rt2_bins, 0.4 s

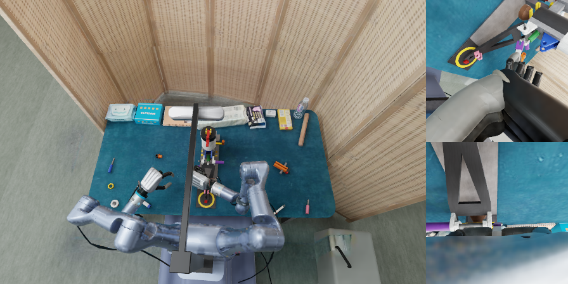R 345 49 155, 69 3 -72, 0 100 5, 9, tips -8 105 110, -23 112 142, -29 85 92, -45 83 82, -60 78 70. L 269 172 217, 20 -77 -60, 69 -33 65, 34, tips -2 92 117, 16 120 144, 19 65 66, 34 65 59, 50 71 53. Camera -83 -48 1322, 46 2 -89, 5 -100 0

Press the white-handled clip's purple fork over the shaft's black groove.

0 138 127 121 123 127 128 255 128 128 128 128 128 128 128 128 128 128 128 128 128 128 128 128 128 128 128 128 128 147 128 128 128 128 128 128 128 128 128 128 128 128 128 128 128
